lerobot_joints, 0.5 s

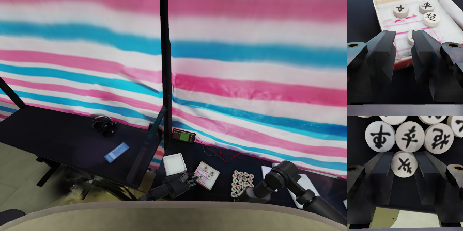R joints -86 58 61 -103 30 89 38, 333 -349 16, 1 0 -100, -12 -99 0, 21. L joints -86 -111 137 -53 28 9 -10, 472 -113 44, 50 -69 -53, -81 -59 0, 16. Torso joints 278. Base. Camera 116 0 883, 71 0 -70, 0 -100 0
{"right_j1.pos": -85.9, "right_j2.pos": 57.6, "right_j3.pos": 61.4, "right_j4.pos": -102.7, "right_j5.pos": 29.9, "right_j6.pos": 89.1, "right_j7.pos": 37.8, "right_grip.pos": 26, "left_j1.pos": -85.5, "left_j2.pos": -110.9, "left_j3.pos": 136.7, "left_j4.pos": -52.8, "left_j5.pos": 28.1, "left_j6.pos": 8.8, "left_j7.pos": -9.8, "left_grip.pos": 20, "t1.pos": 278.0, "forward.pos": 0.0, "left.pos": 0.0, "turn_left.pos": 0.0}

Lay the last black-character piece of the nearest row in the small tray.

{"right_j1.pos": -82.6, "right_j2.pos": 58.3, "right_j3.pos": 62.1, "right_j4.pos": -107.0, "right_j5.pos": 31.3, "right_j6.pos": 96.5, "right_j7.pos": 40.2, "right_grip.pos": 16, "left_j1.pos": -85.7, "left_j2.pos": -110.4, "left_j3.pos": 137.4, "left_j4.pos": -53.2, "left_j5.pos": 27.4, "left_j6.pos": 9.6, "left_j7.pos": -10.2, "left_grip.pos": 20, "t1.pos": 278.0, "forward.pos": 0.0, "left.pos": 0.0, "turn_left.pos": 0.0}
